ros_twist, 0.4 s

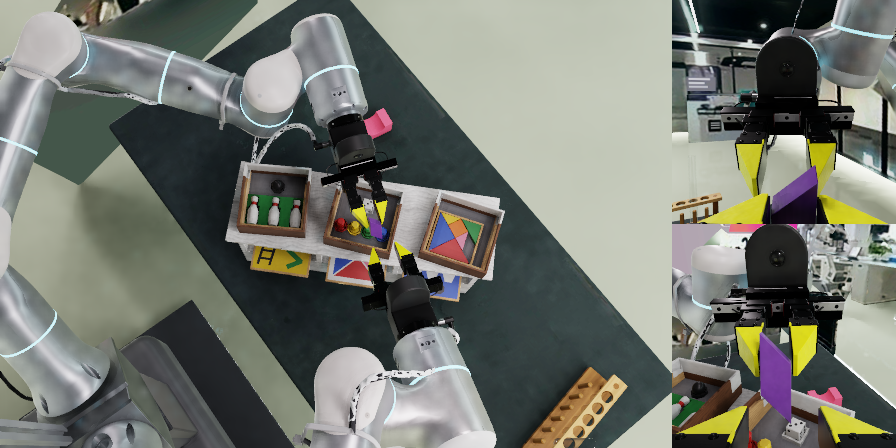R 614 -116 320, 32 89 -34, 94 -34 -2, 33. L 633 -49 323, -34 -94 -7, -94 34 -1, 19. Camera 362 -313 1533, 17 23 -96, 81 -59 0

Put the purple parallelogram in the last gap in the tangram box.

right_twist: {linear: {x: 0.021, y: 0.066, z: -0.018}, angular: {x: 0.00, y: 0.00, z: 0.00}}
right_gripper: {position: 0.032}
left_twist: {linear: {x: 0.000, y: 0.000, z: 0.000}, angular: {x: 0.00, y: 0.00, z: 0.00}}
left_gripper: {position: 0.000}
